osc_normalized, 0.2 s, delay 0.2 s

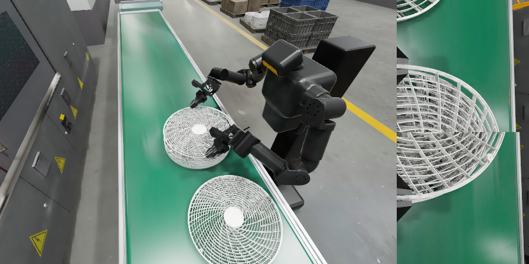R 388 -400 161, 69 -5 -72, -8 -100 0, 7. L 424 55 160, 69 -6 -72, -9 -100 0, 7. Camera 655 615 973, -20 -66 -72, -95 30 0

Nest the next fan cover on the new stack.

[0.000, 0.072, 0.002, 0.000, 0.000, 0.000, 1.00, -0.005, 0.070, 0.002, 0.000, 0.000, 0.000, 1.00]
